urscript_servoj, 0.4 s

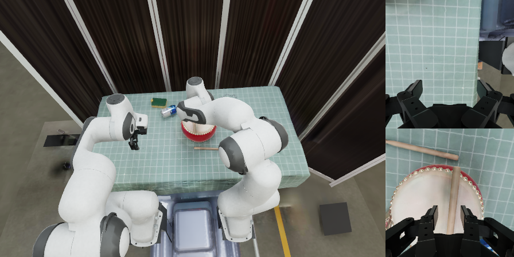R joints 8 6 13 -127 -2 132 151, 502 -52 199, 0 0 -100, -11 99 0, 36. L joints 0 -40 0 -154 0 112 45, 321 253 297, -4 0 -100, -100 -1 4, 85. Camera -151 -34 1202, 51 0 -86, -4 -100 -2
servoj([0.1430, 0.0974, 0.2326, -2.2158, -0.0302, 2.3108, 2.6425]) # right
rq_move(147) # right
servoj([0.0025, -0.6990, -0.0021, -2.6935, 0.0008, 1.9549, 0.7770]) # left
rq_move(0) # left

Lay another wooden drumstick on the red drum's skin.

servoj([0.1056, -0.0300, 0.2250, -2.3684, 0.0123, 2.3366, 2.2726]) # right
rq_move(148) # right
